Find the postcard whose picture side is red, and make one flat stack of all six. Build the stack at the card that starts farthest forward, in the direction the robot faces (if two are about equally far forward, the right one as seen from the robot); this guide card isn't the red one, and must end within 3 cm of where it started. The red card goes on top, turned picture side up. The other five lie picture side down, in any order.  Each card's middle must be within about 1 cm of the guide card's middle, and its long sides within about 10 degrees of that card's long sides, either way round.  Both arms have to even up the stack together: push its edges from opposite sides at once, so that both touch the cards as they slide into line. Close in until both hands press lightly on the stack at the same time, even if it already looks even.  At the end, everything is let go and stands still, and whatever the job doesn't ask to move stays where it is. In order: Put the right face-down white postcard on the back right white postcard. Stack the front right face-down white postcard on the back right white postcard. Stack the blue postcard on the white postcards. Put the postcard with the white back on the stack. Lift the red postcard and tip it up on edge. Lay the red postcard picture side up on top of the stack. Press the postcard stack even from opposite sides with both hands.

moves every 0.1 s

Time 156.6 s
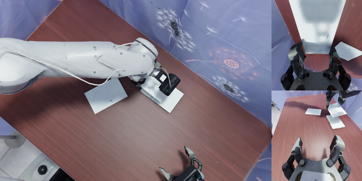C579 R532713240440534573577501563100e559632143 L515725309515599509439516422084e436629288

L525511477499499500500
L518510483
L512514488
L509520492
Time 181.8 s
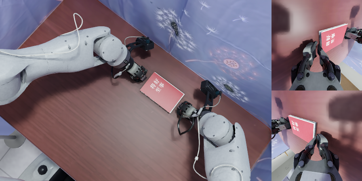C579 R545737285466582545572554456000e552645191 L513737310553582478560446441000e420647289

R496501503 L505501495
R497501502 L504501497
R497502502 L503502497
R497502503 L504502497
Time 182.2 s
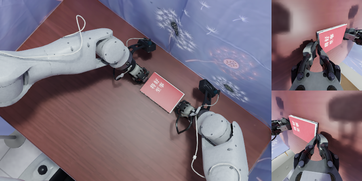C579 R544737286466582545572554456000e551645191 L515737309553582478560446441000e422648288

R498501502 L503501497
R499500501 L502500498
R499500501 L502500499
R498500502 L502500498
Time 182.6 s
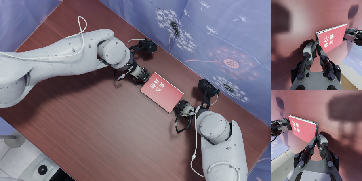C579 R543737287466583545572554456000e551645192 L516738308553582478560446441000e422648287

R498500502 L502499498
R497500502 L502499497
R497500502 L503499497
R497499502 L503499496
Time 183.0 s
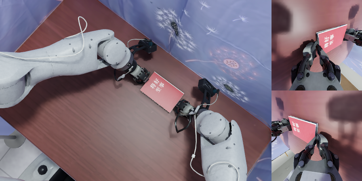C579 R543737287466583545572553456000e551645192 L516738308552583479561446441000e423648287

R496499502 L504499496
R496499503 L504498495
R495499503 L504498495
R500500500 L500500500500500500500
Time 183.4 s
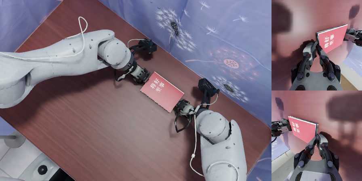C579 R543738287467583545572553456000e550645192 L516738308552583479561447441000e423648287

R500500500500500500500
hold
hold
hold
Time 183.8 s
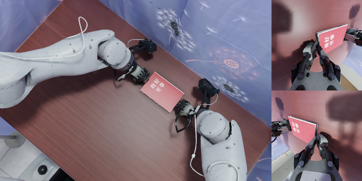C579 R544738287467583545572553455000e550645192 L516738308552583479561447441000e423648287

R498499501 L501500499
R498500501
L502499499
L502499498
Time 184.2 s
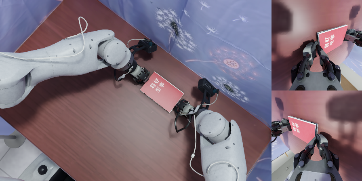C579 R543738287467583545572553455000e550645192 L516738309552583479561447441000e423648287

L502499498
L501499498
L501499499
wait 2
R502499498 L498499501
R505499496 L495500503
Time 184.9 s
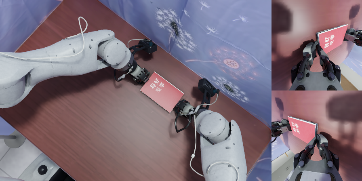C579 R544738287467583545572553455000e551645192 L516738308552583479561446441000e422648288

R509498493 L491498508
R513496490 L486497512
R519486483500501500524 L477488515501499501524
R521477478500501499524 L472479515501499501524
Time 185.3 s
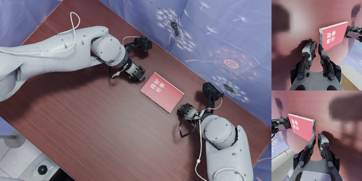C579 R547734282466583545572554456014e554643187 L510735310552583478561446441013e415646291

R522464474500501499540 L470465514501499500540
R519455473500500499540 L469456510500499500540
R518451474500500499540 L471452508500500500540
R516452476501501499540e511483461 L473454507501500500540e458485509
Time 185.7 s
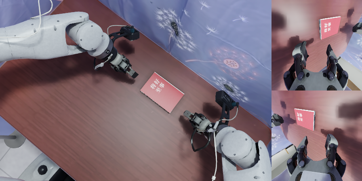C579 R552718272466583544572553456070e561634174 L498718313552583478561446441070e398640299

R512471486501501499540e505493475 L484472506501499500540e475494503
R507490495501501500526 L494491505501499499525
R502502496499500500511 L496503503501499501510
R502501497 L496503504
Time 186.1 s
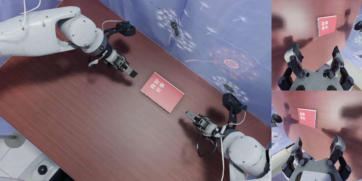C579 R554712270466583545572554456103e562633169 L497713313553582478560446441102e393638299

R502500498 L497502505
R502500498 L497502505
R502500499 L497501504
L498501503
